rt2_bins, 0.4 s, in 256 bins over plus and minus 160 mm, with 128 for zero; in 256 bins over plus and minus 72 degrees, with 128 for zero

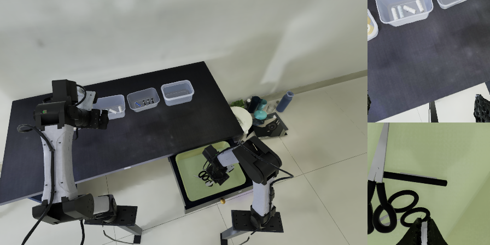R 204 -159 -97, -4 -3 -100, -75 -66 5, 8. L 278 352 316, 51 0 -86, -2 -100 -1, 94. Camera -138 17 960, 55 0 -84, 3 -100 2

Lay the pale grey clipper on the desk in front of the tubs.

0 129 128 128 128 128 127 249 128 128 128 128 128 128 0
